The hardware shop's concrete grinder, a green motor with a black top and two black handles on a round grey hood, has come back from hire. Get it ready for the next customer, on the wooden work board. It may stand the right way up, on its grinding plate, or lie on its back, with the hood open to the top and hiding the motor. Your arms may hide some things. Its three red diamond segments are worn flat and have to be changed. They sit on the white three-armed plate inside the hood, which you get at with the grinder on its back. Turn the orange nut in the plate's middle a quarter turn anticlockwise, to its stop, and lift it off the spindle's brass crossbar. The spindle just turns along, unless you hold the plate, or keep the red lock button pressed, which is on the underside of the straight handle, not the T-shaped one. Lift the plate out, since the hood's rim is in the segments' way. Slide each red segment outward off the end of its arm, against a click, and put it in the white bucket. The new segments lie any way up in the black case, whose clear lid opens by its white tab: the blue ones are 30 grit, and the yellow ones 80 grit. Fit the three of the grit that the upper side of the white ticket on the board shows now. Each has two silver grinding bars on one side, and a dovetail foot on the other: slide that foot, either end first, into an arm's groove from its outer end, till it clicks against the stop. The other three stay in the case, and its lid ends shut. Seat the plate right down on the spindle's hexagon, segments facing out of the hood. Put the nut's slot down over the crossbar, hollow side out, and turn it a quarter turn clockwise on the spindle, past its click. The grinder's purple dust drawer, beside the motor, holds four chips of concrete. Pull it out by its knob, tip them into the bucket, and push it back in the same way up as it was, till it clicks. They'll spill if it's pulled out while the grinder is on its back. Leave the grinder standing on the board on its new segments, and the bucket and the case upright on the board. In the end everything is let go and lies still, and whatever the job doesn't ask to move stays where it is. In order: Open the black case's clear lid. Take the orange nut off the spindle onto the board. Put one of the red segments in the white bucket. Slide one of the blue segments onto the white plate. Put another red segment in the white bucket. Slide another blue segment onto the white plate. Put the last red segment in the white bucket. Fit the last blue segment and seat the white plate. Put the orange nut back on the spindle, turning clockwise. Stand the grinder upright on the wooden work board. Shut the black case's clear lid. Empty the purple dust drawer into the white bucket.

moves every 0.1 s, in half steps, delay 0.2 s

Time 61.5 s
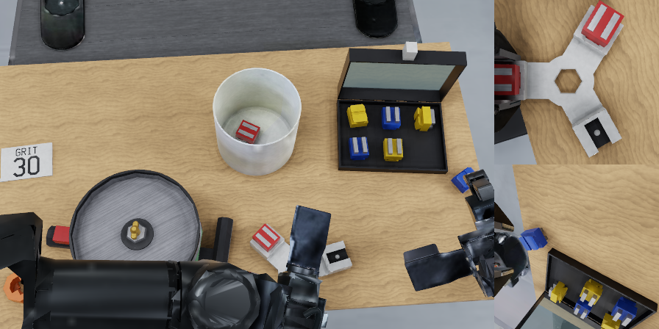C567 R584704327513571569449445566038e620614244 L515722285504599516597500477040e434637269

R509502509493500481500
R493504516493512485500
R491510515489518483500
R488508521489522481500
R488508521489522481500
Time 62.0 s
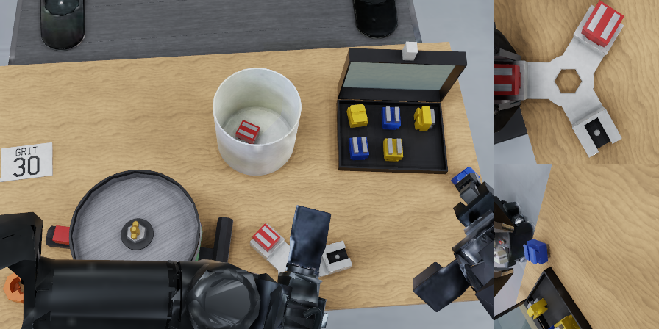C567 R586706327525573563426473561038e619614248 L515722285504599516597500477040e434637269

R489504517497512490500
R493502516497510490500
R499506510493514487500
R491504515493512489500e468528520
R495504514493514487500
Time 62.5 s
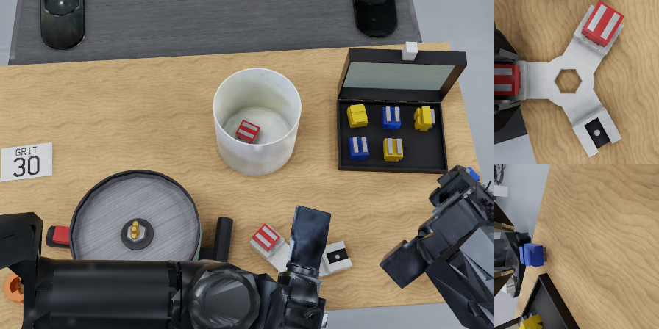C567 R584709330544573552433488574038e611622256 L515722285504599516597500477040e434637269

R495506512493516487500
R491508513493514487500
R495502512497508492500
R497500508
R502498504
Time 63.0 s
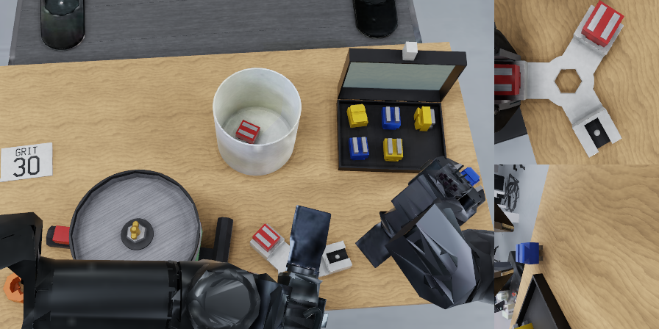C567 R582710332557571541442500582038e603628261 L515722285504599516597500477040e434637269

hold
hold
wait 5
R517524511
R532546522
R533542518
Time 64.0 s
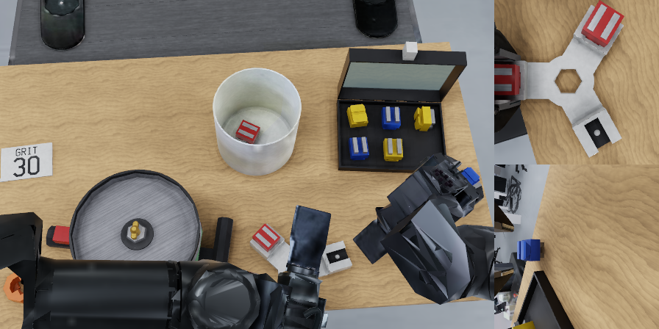C567 R583711334558571541442500582038e601629262 L515722285504599516597500477040e434637269

R518530507
R508526503
R504520500
R504514498
R502506498
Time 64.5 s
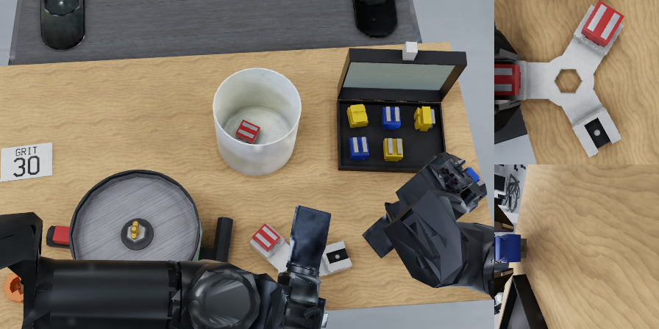C567 R588719337558571541442500582038e598631263 L515722285504599516597500477040e434637269

R500504498
R500502498500502502463
R500502498500502502463
R500502498500500500474
R500502498500500500474
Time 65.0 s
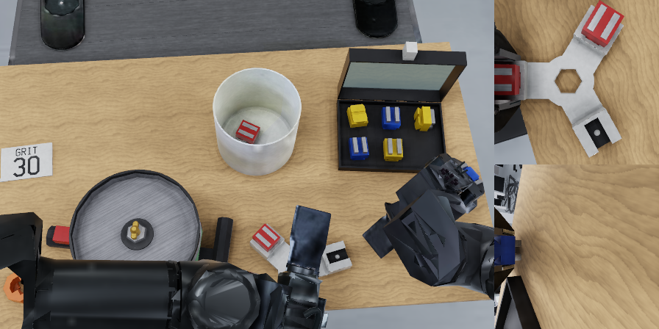C567 R588720337558571540443500582028e598632263 L515722285504599516597500477040e434637269

R500502498500500500474
R500488498
R500476498
R494452494
R491436487
R493458491
R496486500
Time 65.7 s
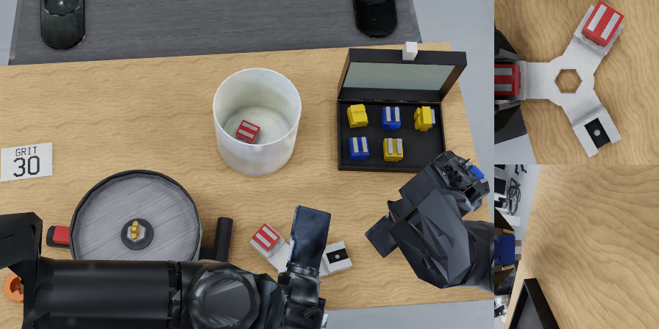C567 R588714336559571539443501582028e600629262 L515722285504599516597500477040e434637269

hold
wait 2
R498500498499502508490
R498500496497506516490
R501502492494510526490
R499504488492512533490
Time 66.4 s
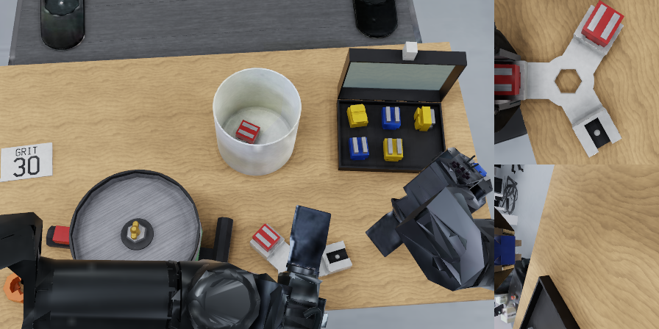C567 R587711335556573539444499583028e604626261 L515722285504599516597500477040e434637269

R501502488491512535490
R501502490494512534490
R501502488492512533490
R501502488491512535490
R503500490493514536490
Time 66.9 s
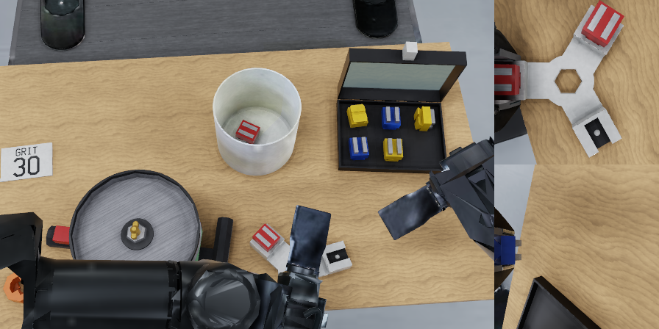C567 R587712332535590527455491589028e610621258 L515722285504599516597500477040e434637269

R503502490492514533490
R503502490492512533490
R507502490492514533490
R511502489492514533490
R509504491492514533490
